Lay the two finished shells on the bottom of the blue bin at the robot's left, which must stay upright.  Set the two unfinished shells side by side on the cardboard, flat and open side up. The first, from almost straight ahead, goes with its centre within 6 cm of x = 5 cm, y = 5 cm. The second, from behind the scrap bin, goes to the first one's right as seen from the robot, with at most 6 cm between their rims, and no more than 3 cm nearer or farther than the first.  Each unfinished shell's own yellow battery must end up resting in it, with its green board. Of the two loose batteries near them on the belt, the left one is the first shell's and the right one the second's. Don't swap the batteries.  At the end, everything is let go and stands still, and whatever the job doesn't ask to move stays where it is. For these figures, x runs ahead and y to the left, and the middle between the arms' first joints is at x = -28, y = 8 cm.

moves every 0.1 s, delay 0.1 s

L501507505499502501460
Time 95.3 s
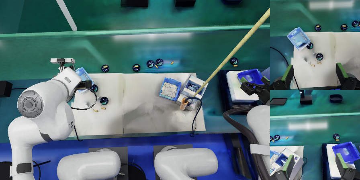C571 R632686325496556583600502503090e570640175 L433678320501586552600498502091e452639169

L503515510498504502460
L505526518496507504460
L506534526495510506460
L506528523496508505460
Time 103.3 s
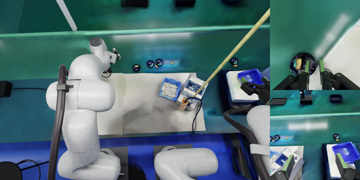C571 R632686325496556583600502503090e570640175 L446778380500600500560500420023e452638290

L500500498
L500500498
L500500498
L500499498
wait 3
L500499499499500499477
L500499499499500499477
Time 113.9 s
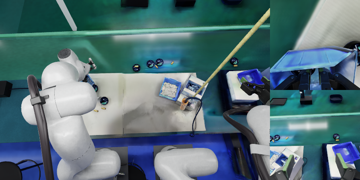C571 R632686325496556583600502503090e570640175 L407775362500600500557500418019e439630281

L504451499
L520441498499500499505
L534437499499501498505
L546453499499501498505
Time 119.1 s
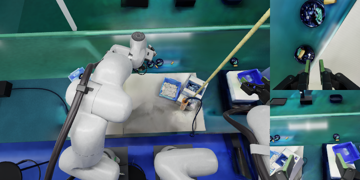C571 R632686325496556583600502503090e570640175 L502766379500600500553500415024e468636286

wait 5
L500507500
L500514500
L500520500
L501522501
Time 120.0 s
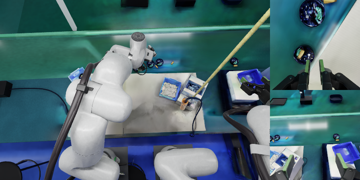C571 R632686325496556583600502503090e570640175 L502768378500600499552499415024e468637286

L502521504
L503515506
L503512507
L503510508
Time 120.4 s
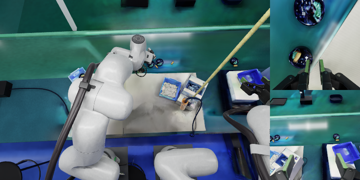C571 R632686325496556583600502503090e570640175 L501774377499600497552498415024e469639288

L503511508
L503510507
L503510507
L503510507
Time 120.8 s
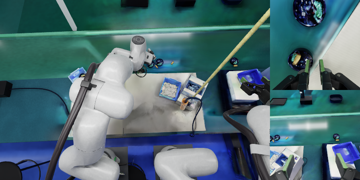C571 R632686325496556583600502503090e570640175 L501775377499600498552498415024e469641289

L503508507
L503506507
L503504506
L503503506
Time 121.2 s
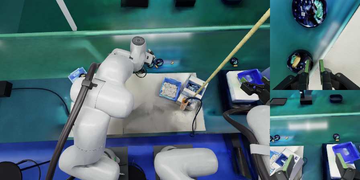C571 R632686325496556583600502503090e570640175 L501777378500600498552498415024e469641290

L502502505
L501502503
hold
hold
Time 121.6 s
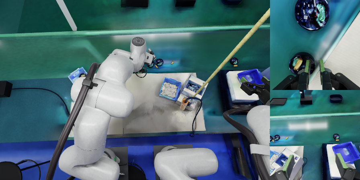C571 R632686325496556583600502503090e570640175 L502778379500600500552500415024e469642290

hold
hold
hold
L500499499500500500477
L500499499500500500477
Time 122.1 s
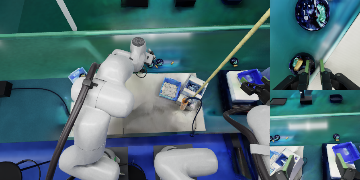C571 R632686325496556583600502503090e570640175 L502778379500600500552500415022e469642290

L500499499500500500480
L500499499500500500491
L500499499500500500495
L500499499500500500495
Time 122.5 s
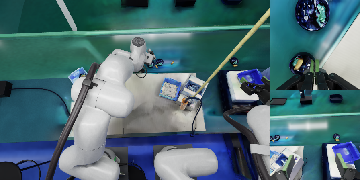C571 R632686325496556583600502503090e570640175 L502778379500600500552500415005e469642290

L500499499500500500495
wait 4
L500491499
L500482499
L491472497500497500495
L481465493499495501495
L467467486498490501495
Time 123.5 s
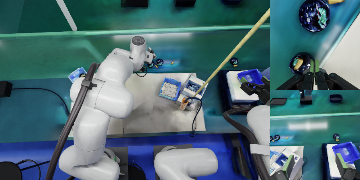C571 R632686325496556583600502503090e570640175 L502774381501600502553501415005e469640289

L455470480497487501496
L452476477497486501496
L451478475497485500496
L452479473497484500496
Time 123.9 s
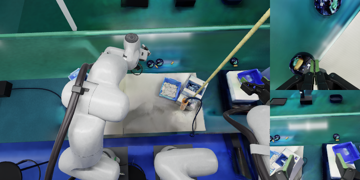C571 R632686325496556583600502503090e570640175 L492767379500600503560502420005e465635285

L453479473497483499496
L453479474497483499496
L453480474498483499496
L453481474498483499496
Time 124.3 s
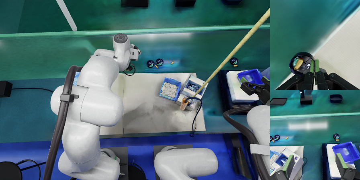C571 R632686325496556583600502503090e570640175 L476762375499600502572502431005e459628279

L454483474498483499496
L454484474498483498496
L454485475498483498496
L454487476499483498496
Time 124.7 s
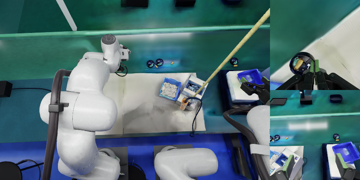C571 R632686325496556583600502503090e570640175 L462758370499600501582502443005e455624273

L454488476499483498496
L455489477499483498496
L455491477499483498496
L455492478499483498496
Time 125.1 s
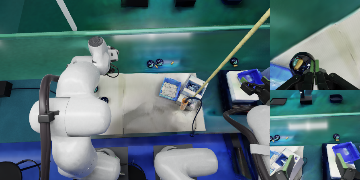C571 R632686325496556583600502503090e570640175 L447756365498600500589502455005e451622269

L456494479500483498496
L456495479500483498496
L456495480500483498496
L458496481501483498496
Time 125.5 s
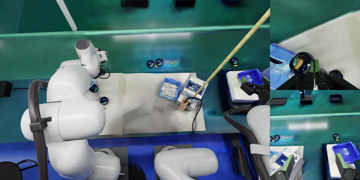C571 R632686325496556583600502503090e570640175 L434755360498600499595501467005e448620267

L460496483501484498496
L465496485501485498496
L471497487501487498496
L480497490501490498496
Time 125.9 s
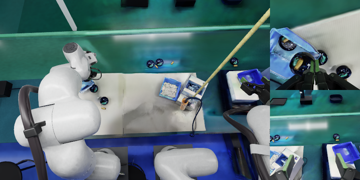C571 R632686325496556583600502503090e570640175 L420755356499600499598501482005e445619265

L485497491501491498496
L488497492501492499496
L489497493501493499496
L489496493502494499496
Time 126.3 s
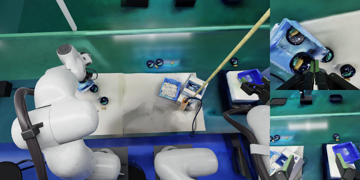C571 R632686325496556583600502503090e570640175 L416755354499600499599501487005e444619264

L490496494502494499496
L493496494501495498496
L494497494501495498496
L494497494501495498496
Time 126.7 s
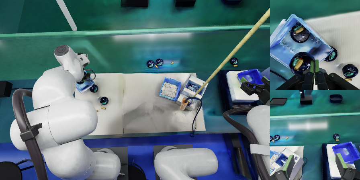C571 R632686325496556583600502503090e570640175 L413755353499600499600501490005e443619264

L493497494501495498496
L495497495501495498496
L497497496501496499496
L500497496501497499496
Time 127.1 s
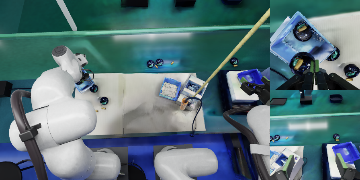C571 R632686325496556583600502503090e570640175 L410755352499600499600501493005e442619264

L501497496501497499496
L501497497501497499496
L501497497501498499496
L501497497
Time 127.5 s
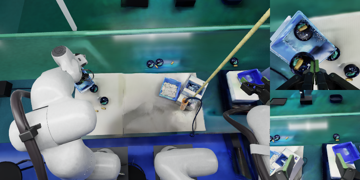C571 R632686325496556583600502503090e570640175 L410755352499600499600501494005e442619263

L501497498
L501498498
hold
hold
